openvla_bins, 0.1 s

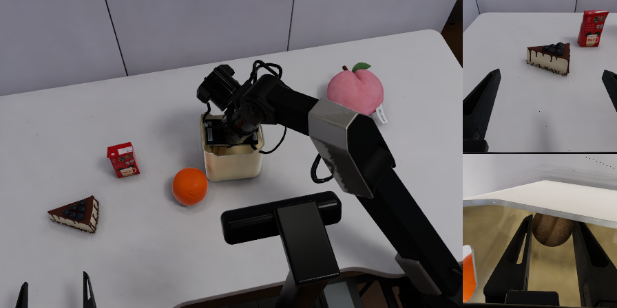R -24 -20 992, -31 29 90, 94 -1 33, 30. L -288 213 773, -20 -81 56, 98 -17 11, 94. Camera 877, 0 -53 -85

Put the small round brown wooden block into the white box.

128 129 130 128 128 128 52 128 128 128 128 128 128 255
